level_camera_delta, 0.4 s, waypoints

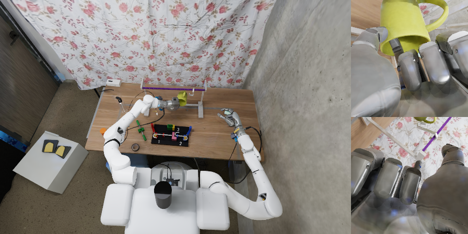R 307 1072 667, -84 28 46, -53 -30 -79, 43, tips -65 -135 237, -61 -188 238, -29 -143 139, -8 -144 135, 11 -149 126. L 9 1216 869, 29 33 90, 95 -3 -30, 2, tips -57 160 215, -57 171 217, -33 154 124, -12 156 120, 8 162 113. Camera 1420, 0 86 51, 100 0 0

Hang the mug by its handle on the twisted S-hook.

R500500500500500500502t500500500i500501500r500500500 L506497508501500502498t500500500i500500500
